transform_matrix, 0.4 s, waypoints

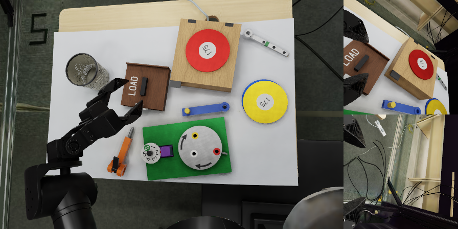R 486 -335 195, 79 22 -57, 27 -96 0, 92. L 282 447 143, 62 -39 -68, -76 -49 -42, 60. Camera 147 216 865, 10 17 -98, 3 -99 -17
right matrix: 0.549 0.271 0.791 0.486 0.153 -0.963 0.224 -0.335 0.822 -0.002 -0.570 0.195; gripper: 0.092
left matrix: 0.165 -0.765 0.623 0.282 -0.783 -0.485 -0.388 0.447 0.599 -0.424 -0.679 0.143; gripper: 0.060

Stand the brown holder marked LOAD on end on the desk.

left matrix: -0.164 -0.825 0.541 0.286 -0.919 -0.073 -0.389 0.447 0.360 -0.561 -0.746 0.134; gripper: 0.057
